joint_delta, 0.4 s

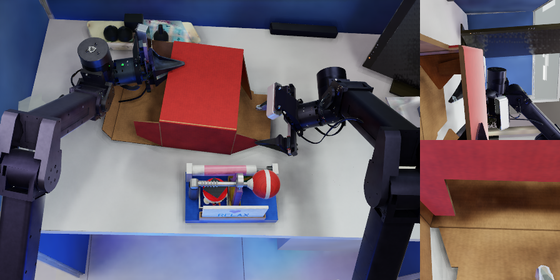R joints 0 129 90 -43 -54 -81, 435 -165 46, 7 82 -57, 100 -9 -1, 87. L joints -12 147 102 44 67 -86, 546 29 123, 19 -98 2, -4 1 100, 3. Camera 6 4 868, 43 -5 -90, -1 -100 5

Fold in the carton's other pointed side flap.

R534548572559510600501 L500506498486494502497
